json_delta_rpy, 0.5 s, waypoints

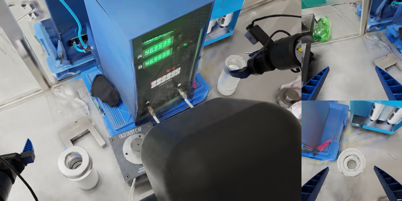R 377 -444 178, 55 15 -82, 26 -97 0, 101. L 444 321 171, 80 -21 -57, -25 -97 0, 102. Camera 15 81 955, 43 -22 -88, -45 -89 0

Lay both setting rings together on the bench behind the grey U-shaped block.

{"right": {"position": {"x": -7.5, "y": -2.4, "z": 12.1}, "rotation": {"roll": -0.1, "pitch": -0.1, "yaw": -0.1}, "grip": 1.00}}
